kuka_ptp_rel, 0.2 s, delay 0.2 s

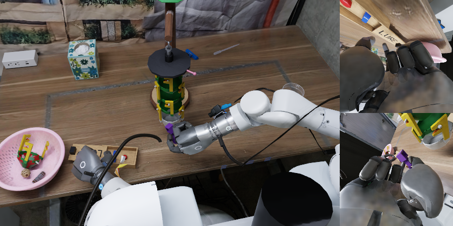R joints -33 -59 -44 -142 -140 39 -31, 369 61 171, 79 54 -31, 57 -82 2, 10, tips -71 -144 230, -70 -164 231, -35 -137 137, -14 -139 133, 0 -145 126. L joints 90 23 18 -136 32 58 31, 398 304 74, 53 -13 -84, 28 96 3, 23, tips -79 142 214, -77 174 214, -43 145 119, -22 148 117, -5 154 112. Camera -173 166 968, 61 -11 -78, -17 -99 0

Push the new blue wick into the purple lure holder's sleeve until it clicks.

R: GRIP(0.0)
L: PTP_REL {A1 -0.73, A2 -2.02, A3 1.28, A4 1.13, A5 0.30, A6 0.19, A7 1.65}
L: GRIP(21.7)
